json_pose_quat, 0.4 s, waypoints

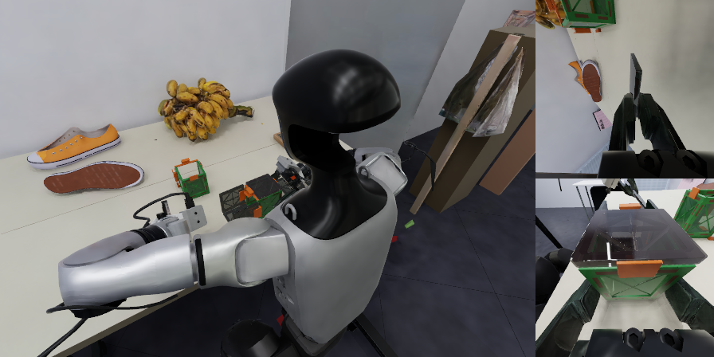R 262 -77 37, 6 91 -42, 100 -7 0, 73. L 309 217 63, 77 0 -64, -64 10 -76, 6. Camera -175 232 572, 62 -43 -66, -57 -83 0
{"right": {"position": [0.262, -0.077, 0.037], "rotation": [0.368, -0.617, -0.573, -0.395], "gripper": 0.073}, "left": {"position": [0.309, 0.217, 0.063], "rotation": [0.313, -0.609, 0.670, -0.285], "gripper": 0.006}}

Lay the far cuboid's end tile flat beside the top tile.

{"right": {"position": [0.262, -0.078, 0.035], "rotation": [0.368, -0.623, -0.571, -0.386], "gripper": 0.060}, "left": {"position": [0.311, 0.223, 0.037], "rotation": [0.329, -0.626, 0.642, -0.296], "gripper": 0.000}}
